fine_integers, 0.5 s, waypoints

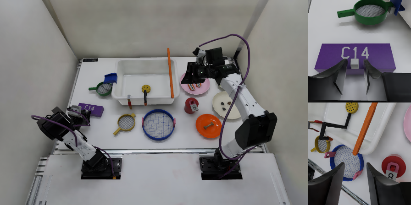R 358 -133 255, 51 55 -66, 37 -83 -41, 39. L 297 427 54, 98 -19 -11, -19 -98 1, 29. Camera -201 36 959, 52 0 -85, -1 -100 0
35791,-13276,25520,-24402,-3100,-8461,3860,29703,42728,5391,22375,-2030,19978,2871

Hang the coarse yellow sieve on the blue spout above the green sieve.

35776,-13256,25525,-24401,-3107,-8461,3862,29552,42966,7453,22547,-1888,19996,2900
